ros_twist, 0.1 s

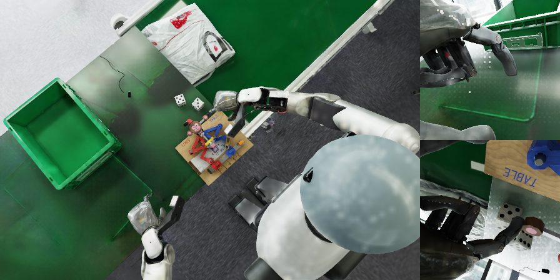R 451 -79 63, 2 23 -97, 77 61 17, 81, tips 98 81 102, 39 178 133, 15 103 70, -4 109 76, -20 105 68. L 354 358 149, 17 -17 -97, -98 1 -18, 56, tips 98 -97 97, 41 -161 135, 15 -102 70, -3 -112 70, -17 -107 70. Camera 246 168 1236, 14 -12 -98, -68 -73 -1

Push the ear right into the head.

right_twist: {linear: {x: 0.002, y: 0.020, z: -0.004}, angular: {x: 0.00, y: 0.00, z: 0.00}}
right_gripper: {position: 0.086}
right_thumb: {thumb_x: 0.000, thumb_y: 0.000, thumb_z: 0.000}
right_index: {index_x: 0.000, index_y: 0.000, index_z: 0.000}
right_middle: {middle_x: 0.000, middle_y: 0.000, middle_z: 0.000}
right_ring: {ring_x: 0.000, ring_y: 0.000, ring_z: 0.000}
right_little: {little_x: 0.000, little_y: 0.000, little_z: 0.000}
left_twist: {linear: {x: 0.000, y: 0.000, z: 0.000}, angular: {x: 0.00, y: 0.00, z: 0.00}}
left_gripper: {position: 0.060}
left_thumb: {thumb_x: 0.000, thumb_y: 0.000, thumb_z: 0.000}
left_index: {index_x: 0.000, index_y: 0.000, index_z: 0.000}
left_middle: {middle_x: 0.000, middle_y: 0.000, middle_z: 0.000}
left_ring: {ring_x: 0.000, ring_y: 0.000, ring_z: 0.000}
left_little: {little_x: 0.000, little_y: 0.000, little_z: 0.000}
